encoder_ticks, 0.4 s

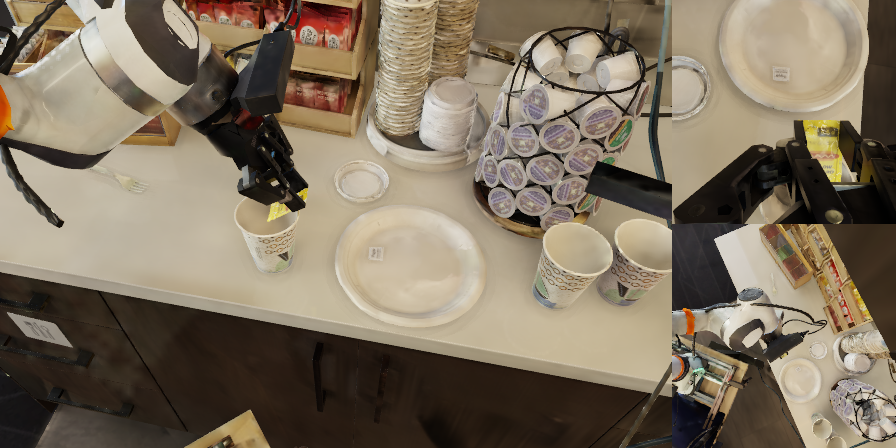R joints -29 -1 -21 -136 -45 132 -74, 454 254 160, 41 -34 -85, -57 -82 5, 31. Camera 252 -195 691, 32 55 -77, 86 -51 -1
1719,2037,1811,506,1537,3551,1203,31

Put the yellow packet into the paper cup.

1749,2020,1850,490,1458,3511,1331,19
